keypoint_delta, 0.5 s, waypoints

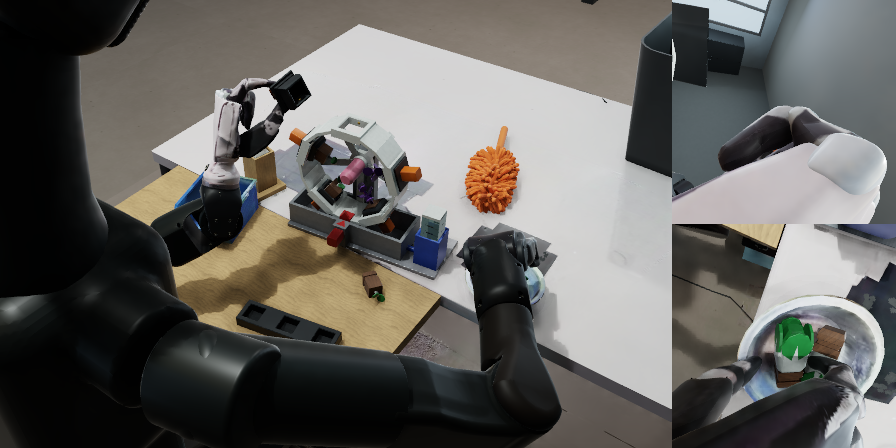R 251 793 754, 3 100 6, 27 -7 96, 40, tips -14 85 169, -12 137 176, -20 98 121, -39 101 117, -57 106 111. L -89 487 853, 89 -42 21, -44 -89 9, 18, tips 8 103 163, 7 144 175, 24 114 117, 31 107 108, 55 106 110. Camera 834, -1 65 76, 100 2 0

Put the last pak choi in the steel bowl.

R493465499516500498510496509t500500500i500500500 L500500500508516498492483501t500500500i500500500l500500500
